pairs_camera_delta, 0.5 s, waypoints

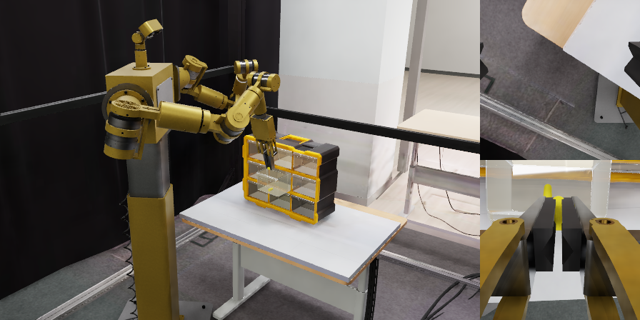R 122 21 1910, 18 83 53, 77 21 -61, 4. L 81 -94 2370, 3 95 32, -8 32 -94, 91. Camera 921, 0 -94 -34

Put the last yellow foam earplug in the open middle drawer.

R: position x=+14 y=-6 z=+21 rotation rx=+0.9 ry=+1.4 rz=+0.4 grip=-2 | L: position x=+0 y=+0 z=+0 rotation rx=+0.0 ry=+0.1 rz=+0.0
